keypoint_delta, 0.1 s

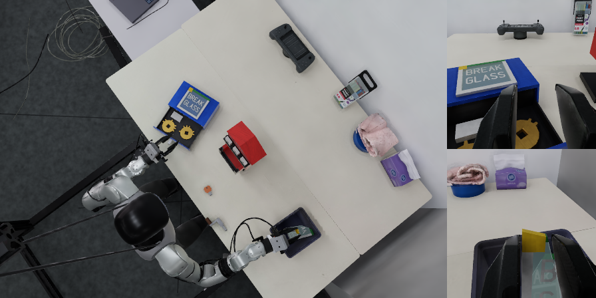R 257 1346 -96, 92 13 38, 38 1 -92, 21. L -182 1362 239, 79 2 61, 61 0 -79, 27. Camera 1504, 0 99 15, 100 0 0

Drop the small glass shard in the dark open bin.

R500500500504500490496499509 L500500500503500496497500503
